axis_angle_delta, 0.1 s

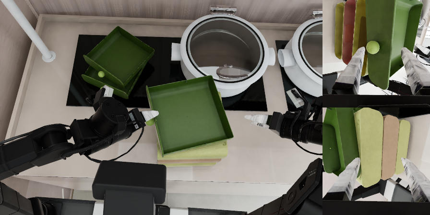R 294 -310 235, 36 73 -58, 6 -64 -77, 72. L 257 -6 289, 51 -56 -65, 21 -66 73, 60. Camera 54 -50 885, 37 1 -93, 7 -100 2

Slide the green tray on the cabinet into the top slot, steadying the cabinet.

right position: 0.0 0.0 0.0; gripper: 7.2
left position: 0.4 -1.3 -1.5; rotation: 0.83 0.52 -0.18 0.7; gripper: 6.0
